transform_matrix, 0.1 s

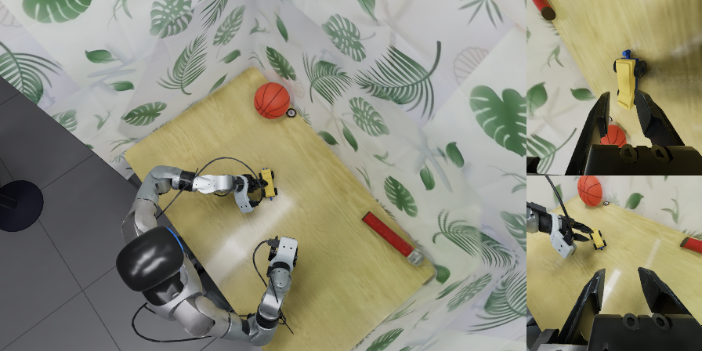R 311 -120 176, 59 53 -61, 63 -78 -7, 44. L 380 81 65, 63 -28 -72, -57 46 -68, 30. Camera 163 -205 1370, 18 23 -96, 79 -62 0
right matrix: 0.506 0.625 0.594 0.311 0.338 -0.778 0.530 -0.120 0.793 -0.067 -0.605 0.176; gripper: 0.044
left matrix: -0.521 -0.572 0.634 0.380 -0.844 0.456 -0.283 0.081 -0.127 -0.682 -0.720 0.065; gripper: 0.030

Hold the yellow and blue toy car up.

right gripper: 0.043
left matrix: -0.513 -0.687 0.514 0.385 -0.856 0.448 -0.256 0.086 -0.054 -0.572 -0.819 0.065; gripper: 0.050
